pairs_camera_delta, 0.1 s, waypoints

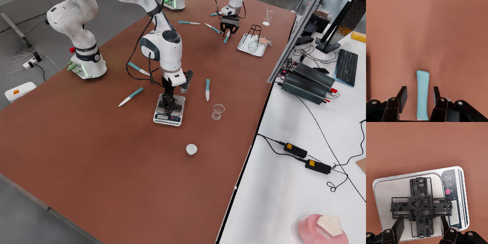R -72 -113 1011, -8 58 81, -28 77 -58, 60. L 336 -657 1503, -6 59 80, -94 -31 15, 45. Camera 848, 8 -59 -81

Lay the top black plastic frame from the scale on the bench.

R: position x=+1 y=+0 z=+0 rotation rx=+0.0 ry=+0.0 rz=-0.1 grip=-1 | L: position x=+2 y=+2 z=-1 rotation rx=+0.0 ry=+1.0 rz=+0.2 grip=+1
